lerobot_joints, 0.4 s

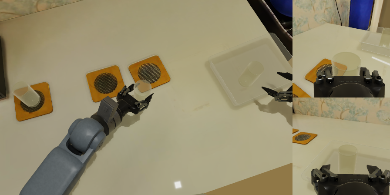R joints -11 -1 -67 86 77 25 -26, 454 -465 120, 76 44 -47, 50 -87 0, 90. L joints 43 -44 11 -111 -41 29 7, 496 12 150, 57 -67 -48, -77 -64 -1, 62. Camera 128 82 976, 38 -8 -92, -20 -98 0
{"right_j1.pos": -10.6, "right_j2.pos": -1.0, "right_j3.pos": -67.3, "right_j4.pos": 85.8, "right_j5.pos": 77.3, "right_j6.pos": 25.5, "right_j7.pos": -25.8, "right_grip.pos": 87, "left_j1.pos": 42.7, "left_j2.pos": -44.3, "left_j3.pos": 10.9, "left_j4.pos": -111.3, "left_j5.pos": -41.2, "left_j6.pos": 29.4, "left_j7.pos": 7.1, "left_grip.pos": 60}

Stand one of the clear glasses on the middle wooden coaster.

{"right_j1.pos": -10.6, "right_j2.pos": -1.0, "right_j3.pos": -67.3, "right_j4.pos": 85.8, "right_j5.pos": 77.3, "right_j6.pos": 25.5, "right_j7.pos": -25.8, "right_grip.pos": 87, "left_j1.pos": 42.6, "left_j2.pos": -44.2, "left_j3.pos": 10.9, "left_j4.pos": -111.6, "left_j5.pos": -41.3, "left_j6.pos": 29.2, "left_j7.pos": 7.2, "left_grip.pos": 48}
